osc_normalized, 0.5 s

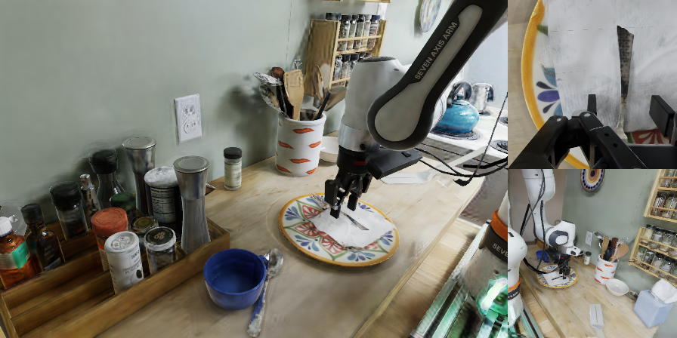R 316 59 32, 1 1 -100, 16 99 1, 56. Camera 29 666 463, 62 -64 -46, -70 -71 4

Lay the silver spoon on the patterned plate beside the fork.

[0.017, 0.224, 0.317, 0.007, 0.024, -0.149, -0.27]
